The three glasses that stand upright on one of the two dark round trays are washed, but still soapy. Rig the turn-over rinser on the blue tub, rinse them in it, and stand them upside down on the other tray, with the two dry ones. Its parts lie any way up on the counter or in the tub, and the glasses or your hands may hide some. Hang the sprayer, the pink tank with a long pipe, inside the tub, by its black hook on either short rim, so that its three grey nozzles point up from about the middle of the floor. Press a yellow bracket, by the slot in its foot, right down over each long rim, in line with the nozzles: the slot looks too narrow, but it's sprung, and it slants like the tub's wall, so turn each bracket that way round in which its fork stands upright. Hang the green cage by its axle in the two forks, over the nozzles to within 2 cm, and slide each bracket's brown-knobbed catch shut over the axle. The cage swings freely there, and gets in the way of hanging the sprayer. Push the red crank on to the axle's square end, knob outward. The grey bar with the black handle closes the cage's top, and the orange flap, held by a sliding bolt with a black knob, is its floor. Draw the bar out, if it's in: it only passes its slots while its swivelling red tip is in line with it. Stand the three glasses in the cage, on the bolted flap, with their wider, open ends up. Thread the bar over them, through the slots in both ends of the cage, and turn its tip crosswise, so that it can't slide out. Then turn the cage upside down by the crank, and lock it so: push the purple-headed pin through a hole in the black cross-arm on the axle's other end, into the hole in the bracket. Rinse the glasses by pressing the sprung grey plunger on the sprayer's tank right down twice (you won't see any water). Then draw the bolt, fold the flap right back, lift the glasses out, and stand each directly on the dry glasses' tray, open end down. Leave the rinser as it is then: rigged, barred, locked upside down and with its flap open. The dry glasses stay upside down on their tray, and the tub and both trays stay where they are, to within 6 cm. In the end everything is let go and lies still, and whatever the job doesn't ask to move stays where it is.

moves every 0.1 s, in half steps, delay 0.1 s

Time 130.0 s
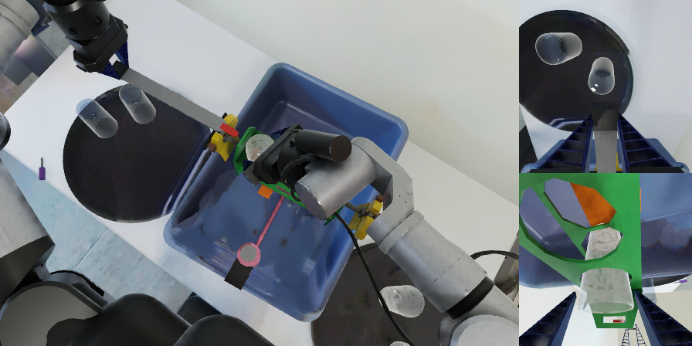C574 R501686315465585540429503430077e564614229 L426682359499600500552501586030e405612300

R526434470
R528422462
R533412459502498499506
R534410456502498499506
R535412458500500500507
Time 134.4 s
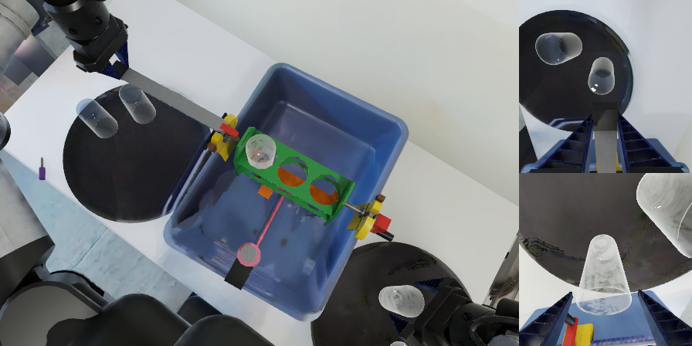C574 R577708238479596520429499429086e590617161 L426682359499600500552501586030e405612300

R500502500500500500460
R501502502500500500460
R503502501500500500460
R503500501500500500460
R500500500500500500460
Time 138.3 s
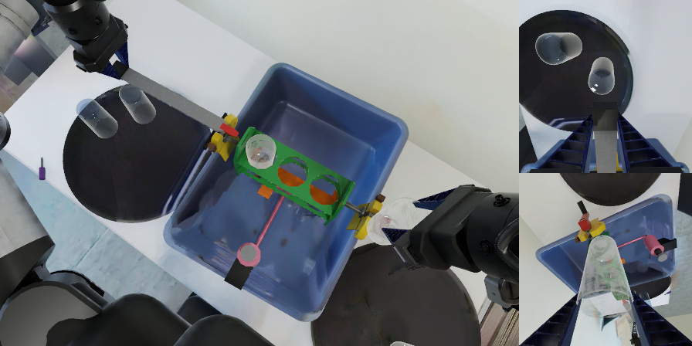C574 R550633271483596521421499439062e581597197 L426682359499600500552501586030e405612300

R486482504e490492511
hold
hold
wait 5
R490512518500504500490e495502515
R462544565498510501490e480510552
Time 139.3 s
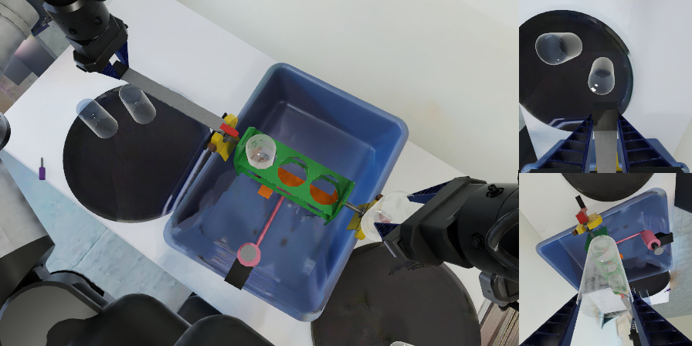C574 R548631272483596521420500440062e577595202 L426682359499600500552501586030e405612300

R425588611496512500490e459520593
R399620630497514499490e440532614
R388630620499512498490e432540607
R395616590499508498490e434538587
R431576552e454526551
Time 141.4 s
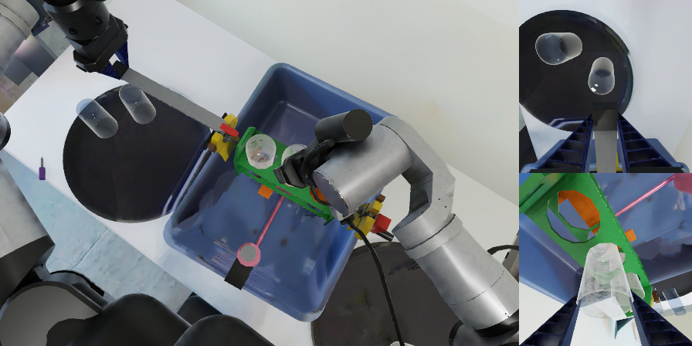C574 R519675305484595527413499451062e566610227 L426682359499600500552501586030e405612300

R498540497
R497530499
R497520499
R497516499
R497516499
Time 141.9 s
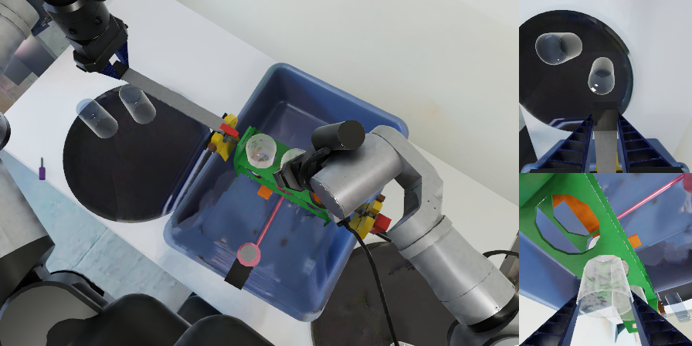C574 R519682305484595526413499451062e567613227 L426682359499600500552501586030e405612300

R497516499
R497514499
R497512499
R497512499
R497512499
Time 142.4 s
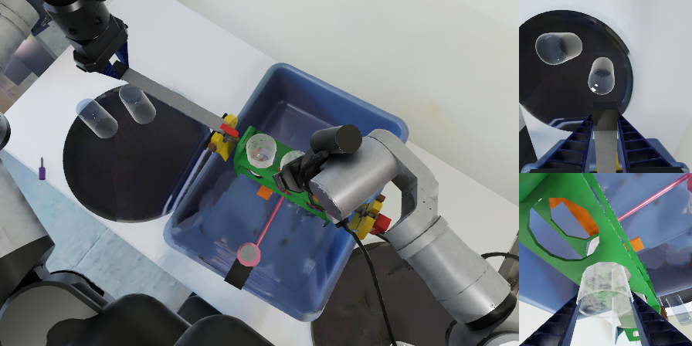C574 R519686305484595526413499451062e567615227 L426682359499600500552501586030e405612300

R497510499
R497506499
R497504499
R497504499
R497504499
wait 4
R499502498500498500518
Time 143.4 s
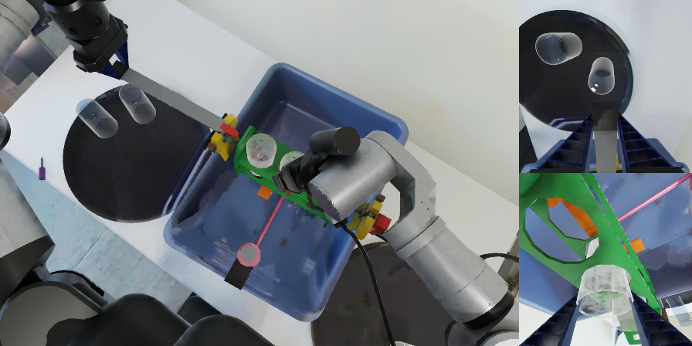C574 R519687305484595527413499451062e567615227 L426682359499600500552501586030e405612300

R499502498500498500518
R499502498500500500515
hold
hold
hold
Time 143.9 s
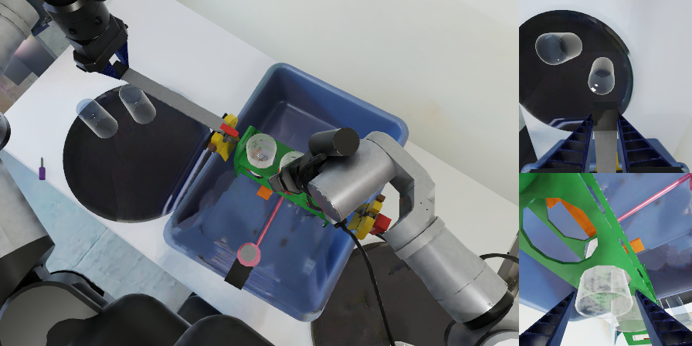C574 R519687305484595527413499450079e567615227 L426682359499600500552501586030e405612300

hold
R503482493
R507462489
R508454490
R506458491
R508462486500496500500
R511460484
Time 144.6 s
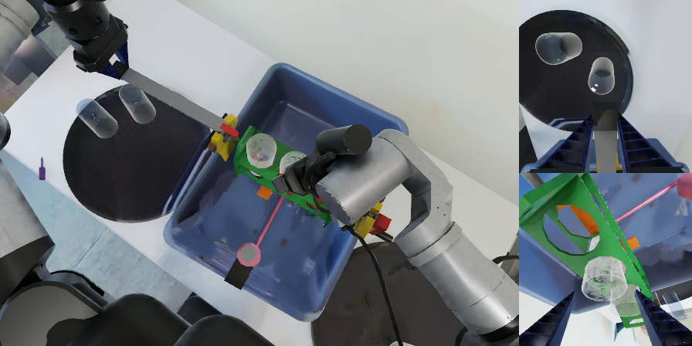C574 R521679302484595526413499450079e569611224 L426682359499600500552501586030e405612300

R518444472500490500500
R523428460499484498500
R527422460499484498508
R524426459500484500508
R522440470502490499506
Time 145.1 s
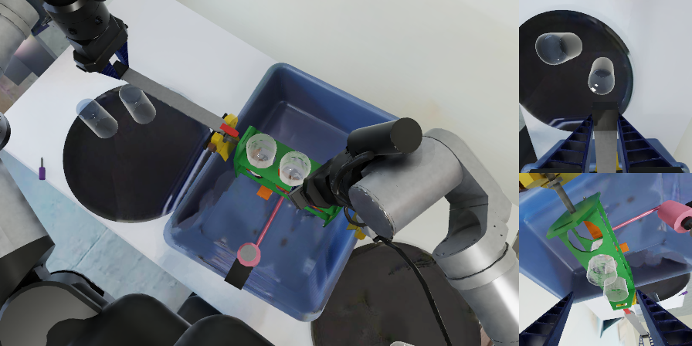C574 R527661292481596522421499438086e573605217 L426682359499600500552501586030e405612300

R517452478502492499500
R506474487
R503490498
hold
hold
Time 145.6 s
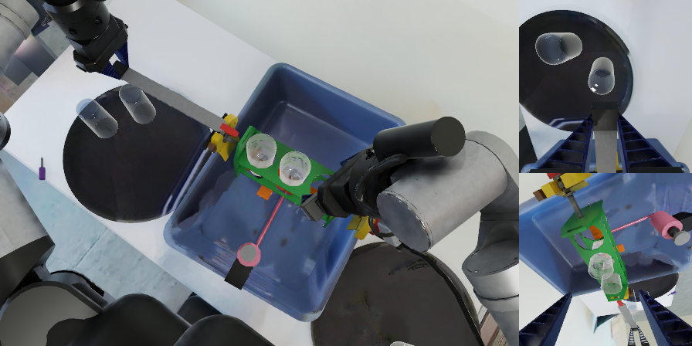C574 R529655289481596522423500436088e576603213 L426682359499600500552501586030e405612300

R505500497e504502495
R523510491500498504500e517512482
R544524480502496511500e536524464
R564538470502498515500e549536442
R579550457502498515500e553542426
R590560440504498514500e552544405
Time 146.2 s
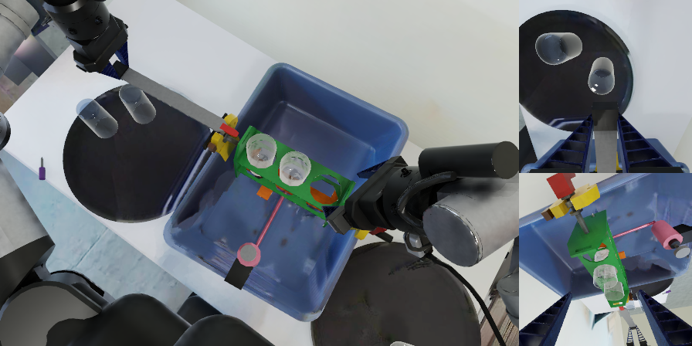C574 R540661284473593523426495433088e582608203 L426682359499600500552501586030e405612300

R598570422506500513500e547542385
R598576403506502510500e535534369
R595578386506504506500e517522363
R586576372e498506363
R575572363501502497500e482486370
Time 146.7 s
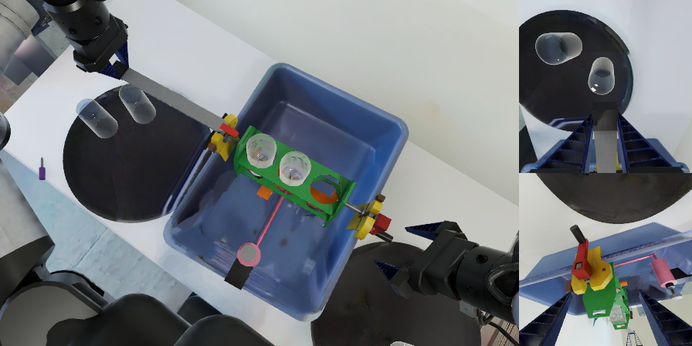C574 R568682256465589529427494432088e589614170 L426682359499600500552501586030e405612300

R565564357499502491500e468468382
R551554357495502489500e456454401
R536542363491500489500e450446423
R525534372488498488500e451444443
R517524389491496489500e454442463
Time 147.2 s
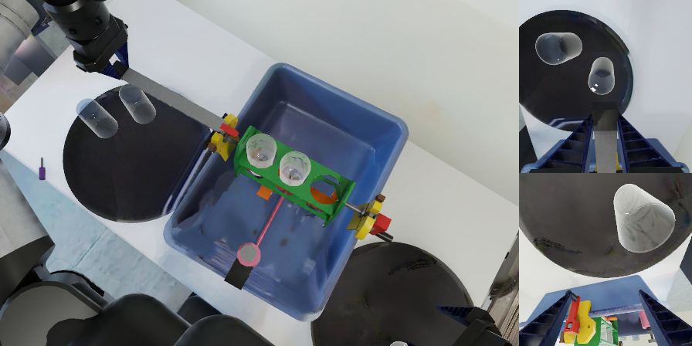C574 R580694224474593526427499432088e581606146 L426682359499600500552501586030e405612300

R509514410489494490500e460446480
R504510434490496492500e470460490
R501504464495498496500e482476494
R501502486e492490498
hold
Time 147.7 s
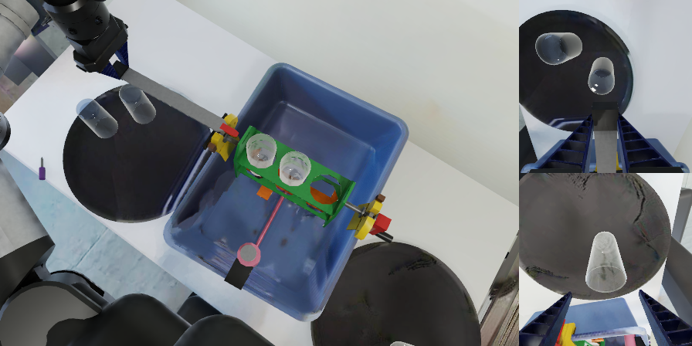C574 R582697206480596519429499430088e573596141 L426682359499600500552501586030e405612300

hold
hold
hold
R498514504
R495530503500500496500
R490536504
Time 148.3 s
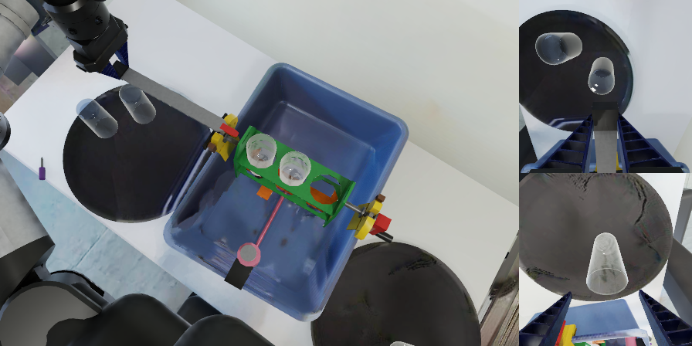C574 R583699206481596519429500430088e574596141 L426682359499600500552501586030e405612300

R489530502
R492524502
R494516501
R494514501
R497514502
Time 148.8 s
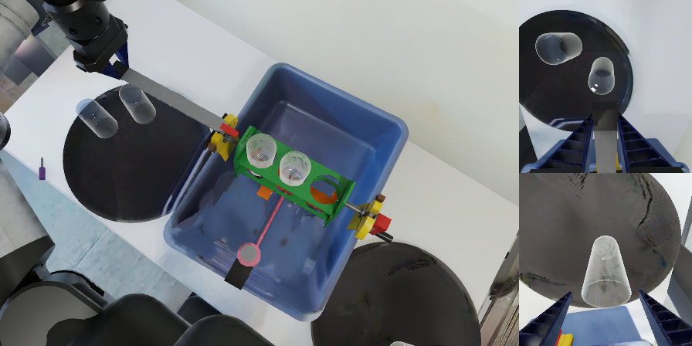C574 R581704207482596519429501430088e576599143 L426682359499600500552501586030e405612300

R496514500
R498512501
R496512500
R497512502
R496512500
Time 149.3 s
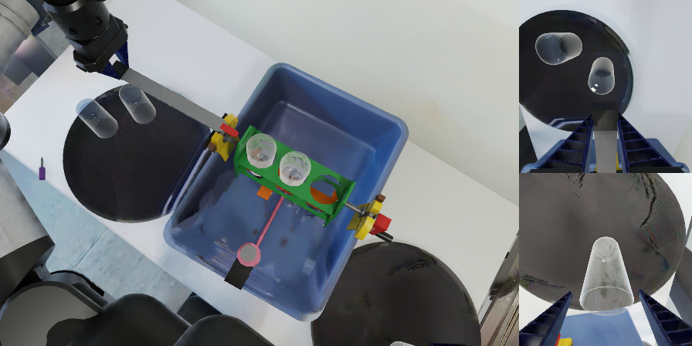C574 R581707208482596519429501430088e577600143 L426682359499600500552501586030e405612300

R497508499500500500460
R499504498500500500460
R499502498498500501460
R499502498498500501460
R499502498499500498460
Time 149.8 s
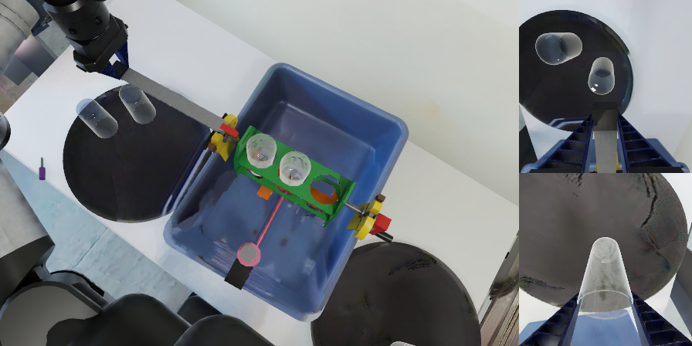C574 R580708208482596519429500430062e578601143 L426682359499600500552501586030e405612300

R499502498500500500460
hold
hold
hold
hold
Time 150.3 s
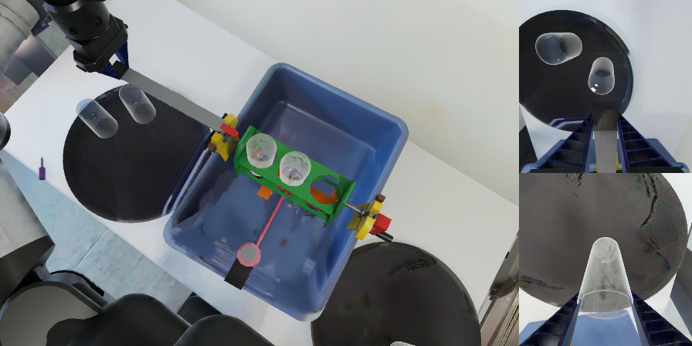C574 R580708208482596519429501430062e577601143 L426682359499600500552501586030e405612300

R500478500
R499456498
R503456505
R500472507
R491460520
R485444533
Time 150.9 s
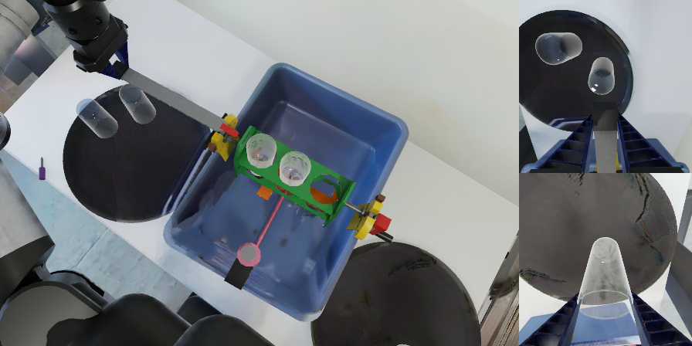C574 R580700208481597518429499430062e575597142 L426682359499600500552501586030e405612300

R480426547
R476416552
R474412558
R473414559
R475412560
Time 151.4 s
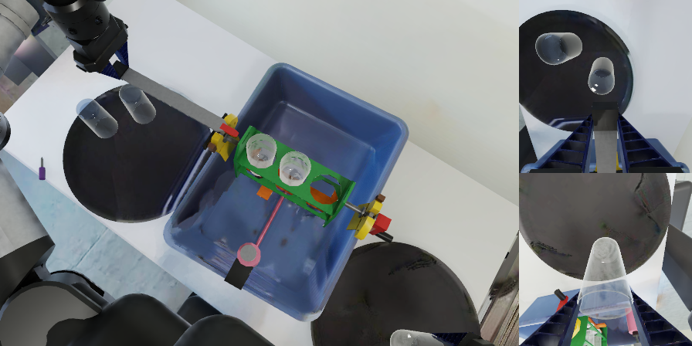C574 R573681219481597517428499430062e576598144 L426682359499600500552501586030e405612300

R475412560
R475410560
R475410560
R475410560
R474410558
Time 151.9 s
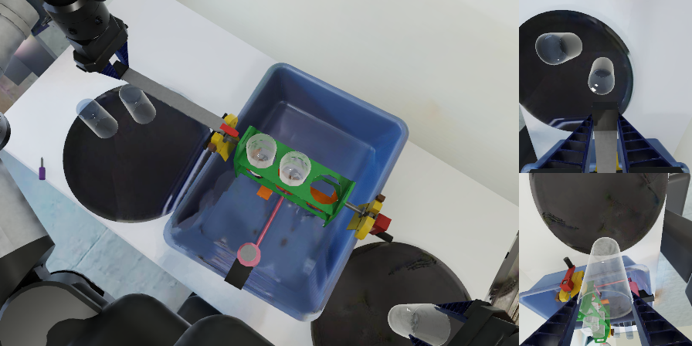C574 R566657235481597517428499430062e587610158 L426682359499600500552501586030e405612300

R479426546
R482444536e500476549
R493470519e495476519
R497488507
hold
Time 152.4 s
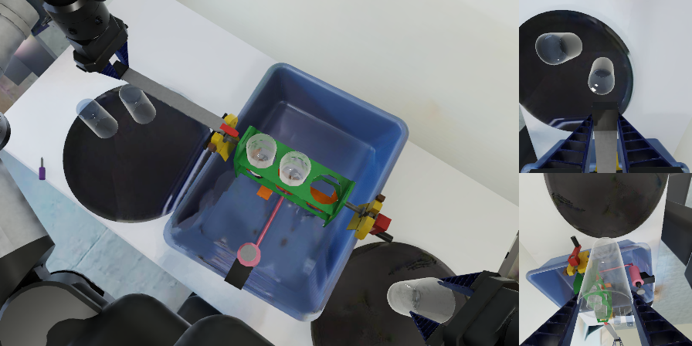C574 R563646242482597518429500430062e590610172 L426682359499600500552501586030e405612300

hold
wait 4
R496498509e500500507
R487496536502498508490e502502529
R473496571504498514490e501504560
R459496598502498515490e494500586
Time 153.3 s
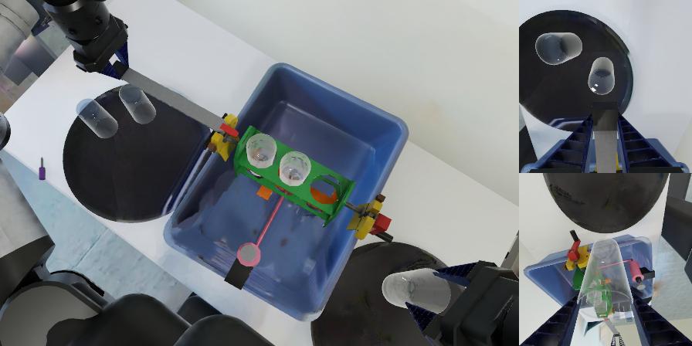C574 R559645249476595520430497429062e589610180 L426682359499600500552501586030e405612300

R446498615500498512490e483490606
R438502622498498508490e468482616
R434508622497500502490e453474615
R437512616496502493490e440466609
R443512603496502486490e432464596
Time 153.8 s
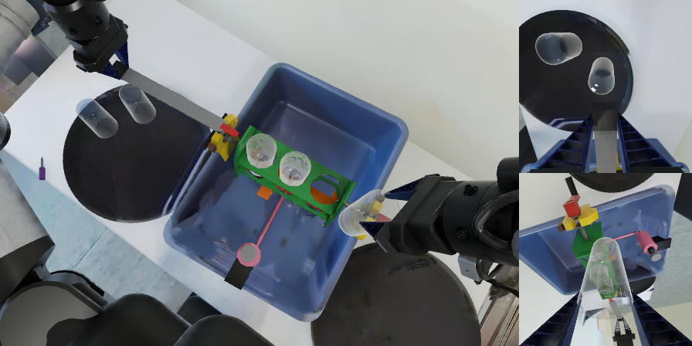C574 R545646278471594518431492428062e582607203 L426682359499600500552501586030e405612300

R456512585500504484490e433468574
R470508563501504486490e446474549
R484506535501502490490e466484528
R495502515e487494510
R502500503
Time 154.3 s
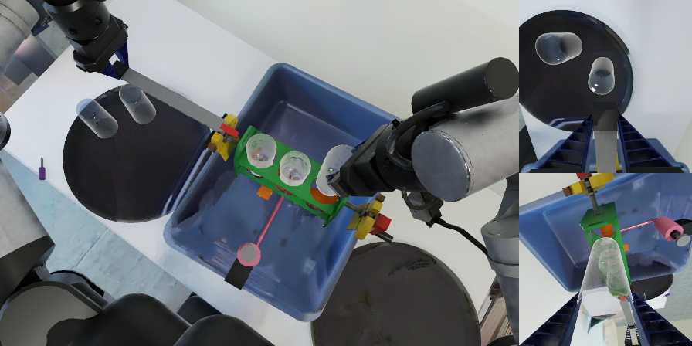C574 R535648294481596518429499429062e569600219 L426682359499600500552501586030e405612300

hold
hold
hold
R503534501e509514499
R503590501e527538495
R501606495e531544493
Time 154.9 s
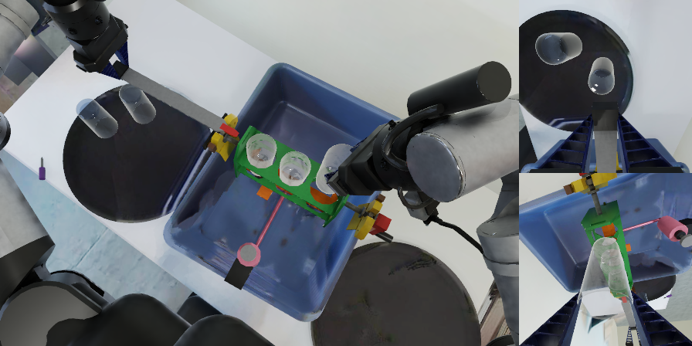C574 R535653295481596519429500429062e569601219 L426682359499600500552501586030e405612300

R499558491e514524496
R498510497
hold
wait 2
R504504507499502503490
R506510513498502504490
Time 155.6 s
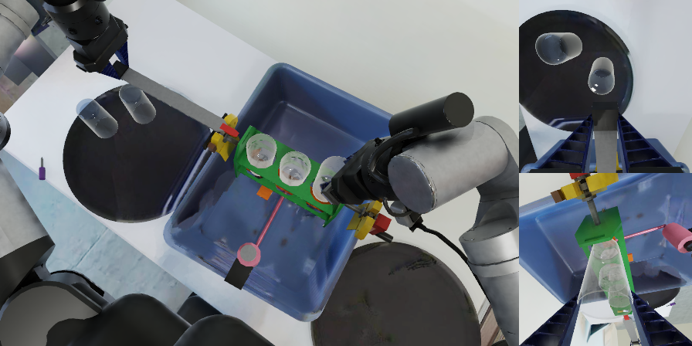C574 R536664295481596518429499430062e573607219 L426682359499600500552501586030e405612300

R502520508
R500524500
R498546497
R498560497
R500546493
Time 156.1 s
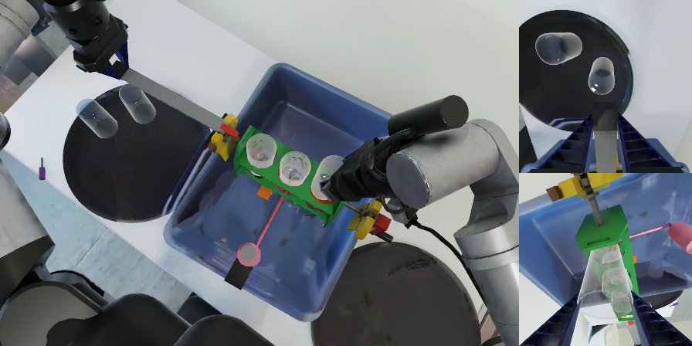C574 R536671296480596518429498430062e573610220 L426682359499600500552501586030e405612300

R501536495
R501538497
R500540496
R501530497
R499518498
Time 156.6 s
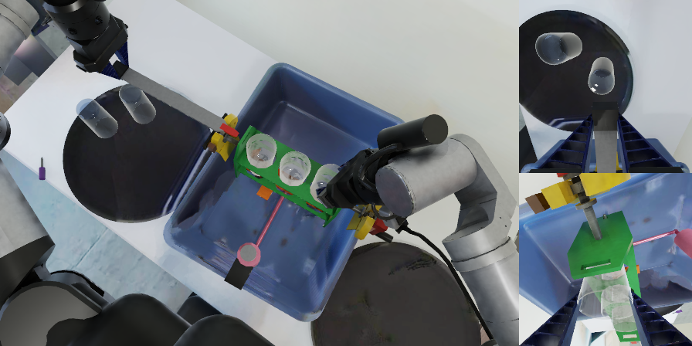C574 R536681296480596518429498430062e575614219 L426682359499600500552501586030e405612300

R498516497
R496518498
R498518497
R499514498
R499514498
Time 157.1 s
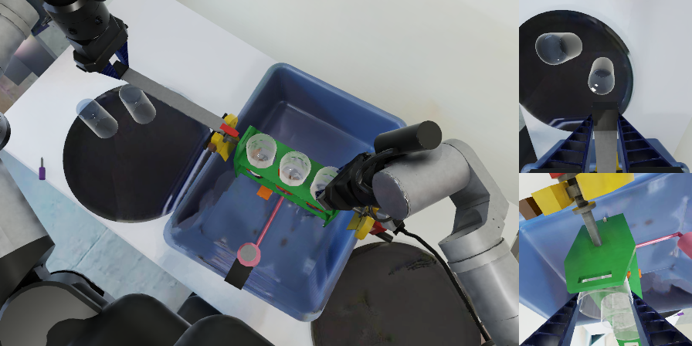C574 R536684296480596518428498430062e575616219 L426682359499600500552501586030e405612300

R498514497
R496514498
R497512499
R499508498
R499504498
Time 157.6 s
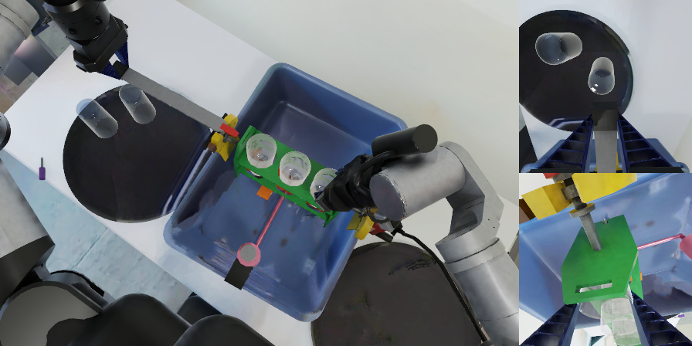C574 R536686295480596518429498430062e576617219 L426682359499600500552501586030e405612300

hold
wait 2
R499502498498498501518
R499502498498498501518
R500500500498500501515
hold
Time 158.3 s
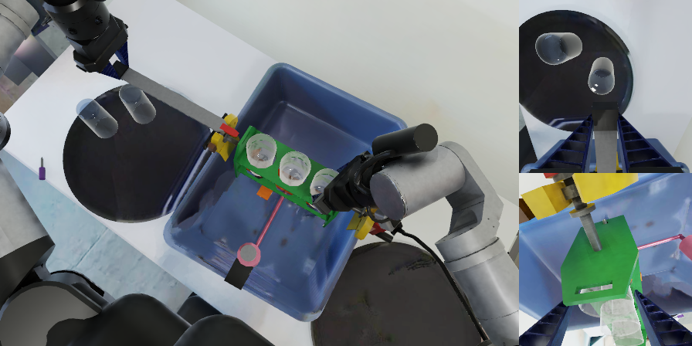C574 R536686295480596517429497430078e576617219 L426682359499600500552501586030e405612300

hold
hold
hold
R502482496
R507462493
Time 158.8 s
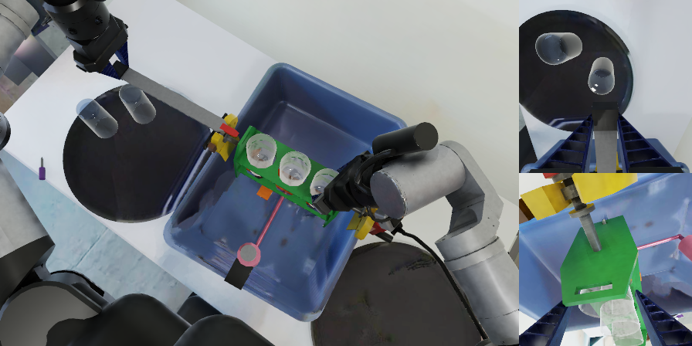C574 R536686295479596516429497430079e575617219 L426682359499600500552501586030e405612300

R513450494
R513450494
R508470498
R505490501
hold
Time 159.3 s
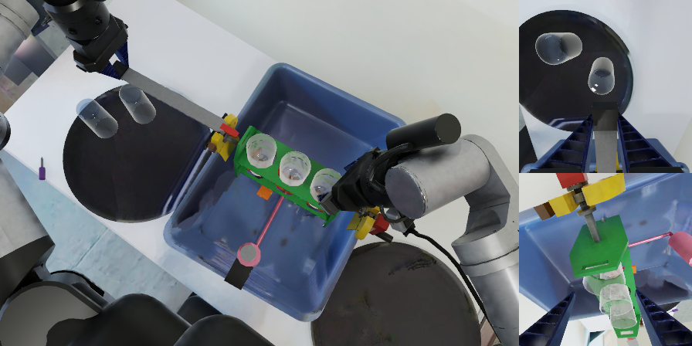C574 R537677294479596516429497429079e576613218 L426682359499600500552501586030e406612300

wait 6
L504498502496500505490
L507496503493500507490
L510496501
L508498498
L507500496
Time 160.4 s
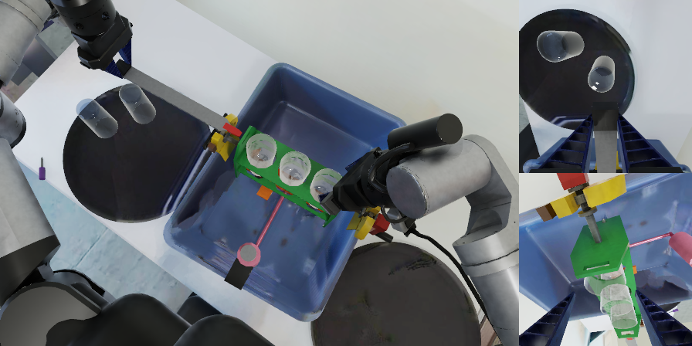C574 R538677294479596516429497430079e576613218 L428682359497600496551505586030e409612302

L504500495
L505498497
L507498496
L509500495
L509500495
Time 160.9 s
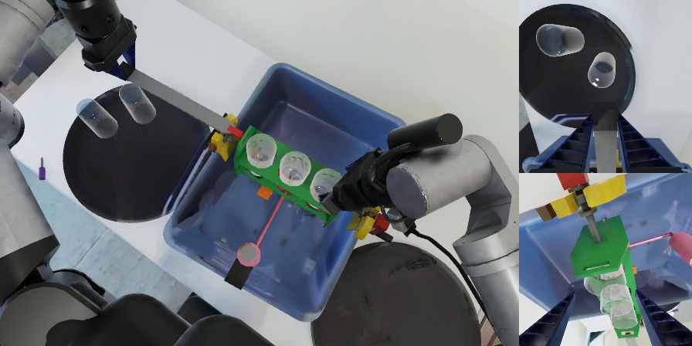C574 R538677294479596516429497430079e576613218 L430682358496600496551505586030e409612302

L507498496
L504498500
hold
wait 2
L523498488
L544498476
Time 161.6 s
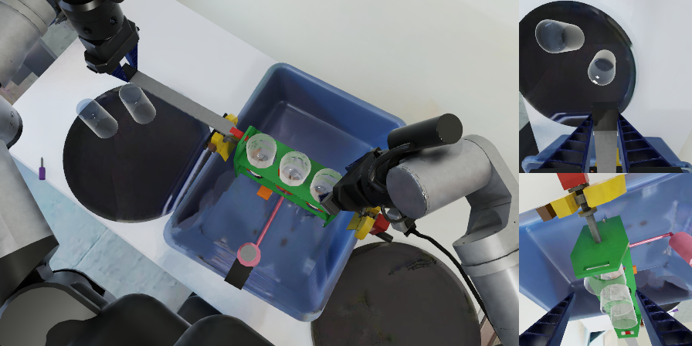C574 R538677294479596516429497430079e576613218 L433682356496600496550505586030e408611301

L556500466
L560500464
L551498471
L551498471
L557500467
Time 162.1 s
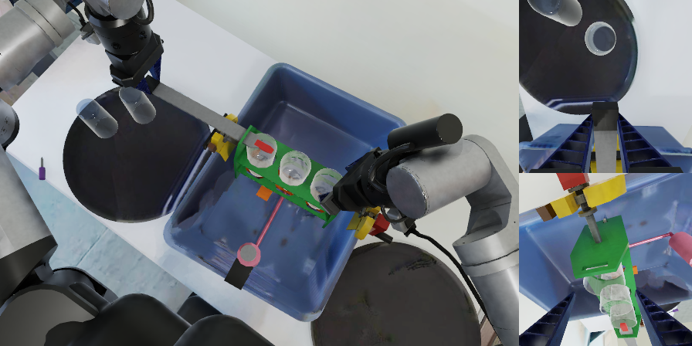C574 R538677294479596516429497430079e576613218 L445682349496600496551505586030e408610301

L552500470
L550500470
L558500465
L552500470
L551498471
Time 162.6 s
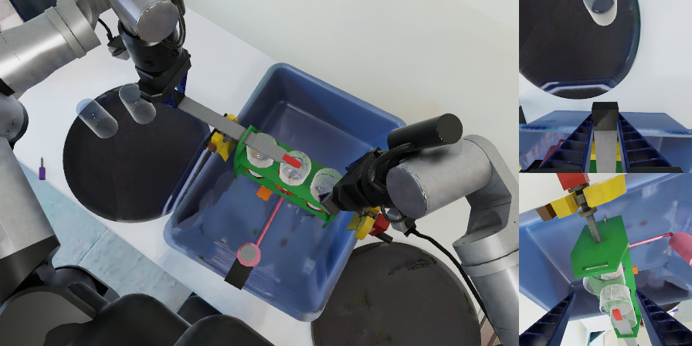C574 R538677294479596516429497430079e576613218 L460682340496600496551505586030e412609302

L556498466
L551500469
L546500472
L544500473
L541498475
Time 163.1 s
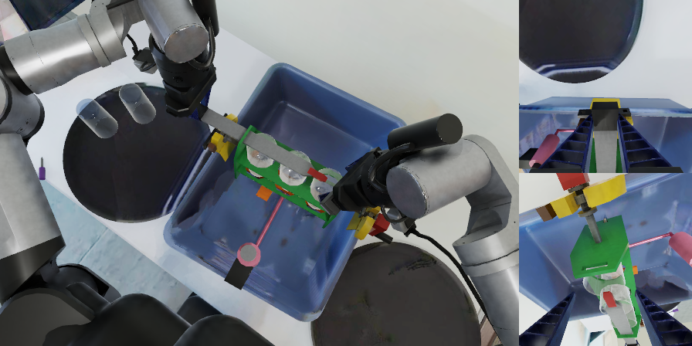C574 R538677294479596516429497430079e576613218 L473682333496600496551505586030e417608303

L532498480e524488502
L519500489e516490500
L512500493
L515500491
L517500490
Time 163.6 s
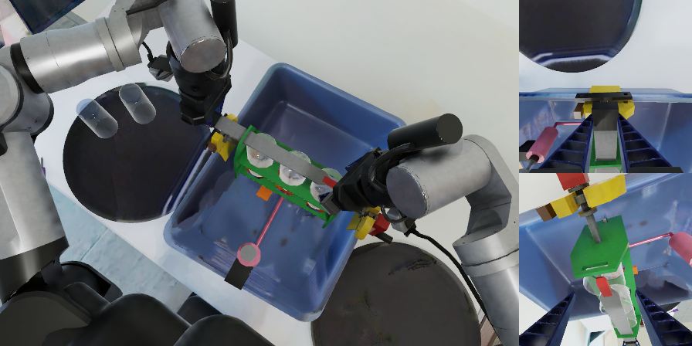C574 R538677294479596516429497430079e576613218 L478682329496600496551505586030e421607303

L514500492
L512500493
L509500492
L509500492
L512500493
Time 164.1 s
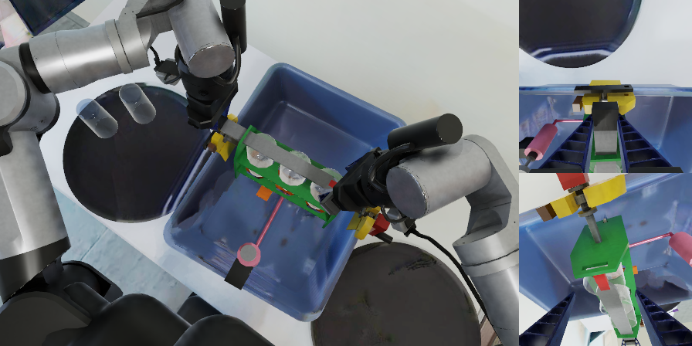C574 R538677294479596516429497430079e576613218 L480682328496600496551505586030e423607304

L512500493
L507500496
hold
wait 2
L515500491
L526500484
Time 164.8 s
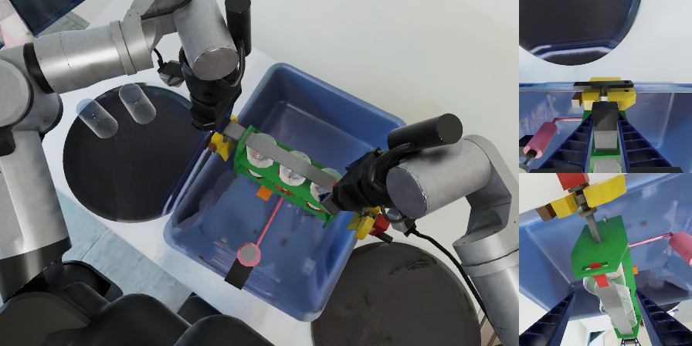C574 R538677294479596516429497430079e576613218 L482682327496600496551505586030e424607304

L526500484
L514500492
L510500494
L512500493
L514500492
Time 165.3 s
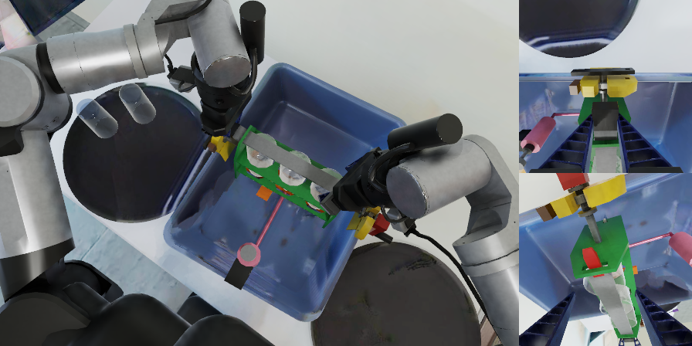C574 R538677294479596516429497430079e576613218 L487682324496600496551505586030e427607304

L510500494
L509500495
L509500495
L510500494
L509500495
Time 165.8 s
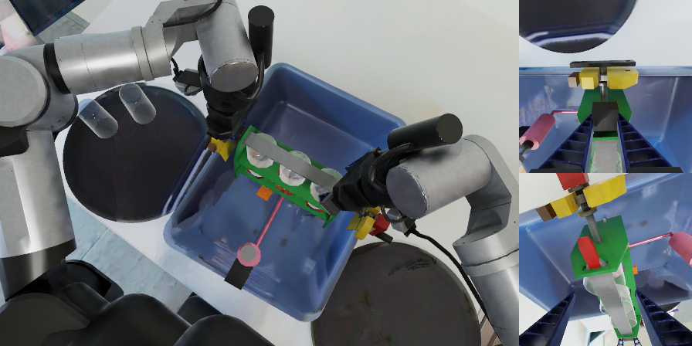C574 R538677294479596516429497430079e576613218 L490682323496600496551505586030e429607304

L505500497
hold
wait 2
R508486490498496497500
R517470482493490493500
R518470484493490493500
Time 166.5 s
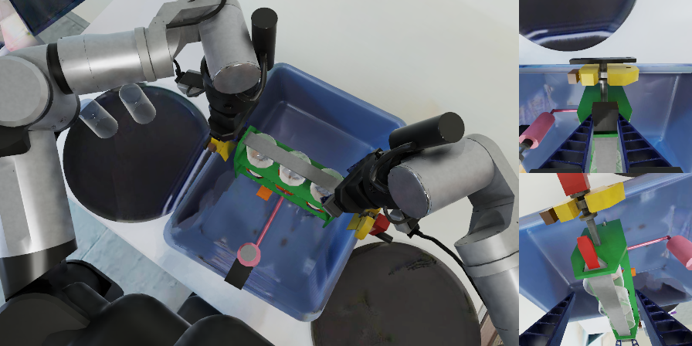C574 R540674291482597513432497427079e575612218 L490682322496600496551505586030e430607304

R512482486493490493500
R515492482492488491500
R516496481492488491500
R518502480490488492500
R518506480490488492500
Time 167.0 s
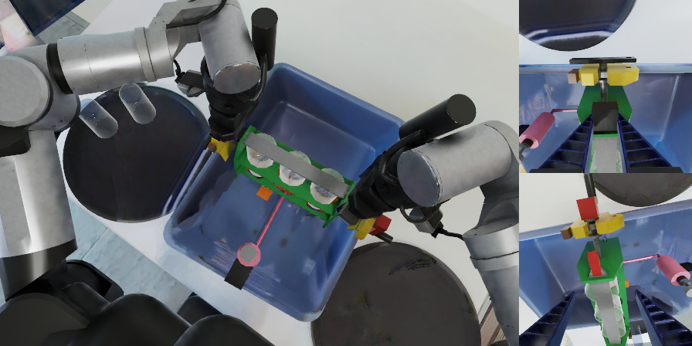C574 R545672286488599504440496420079e573609219 L490682322496600496551505586030e430607304

R516510481492488491500
R516514483493490493500
R508512490495494496500
R506512494495496496500
R505516492497494495500
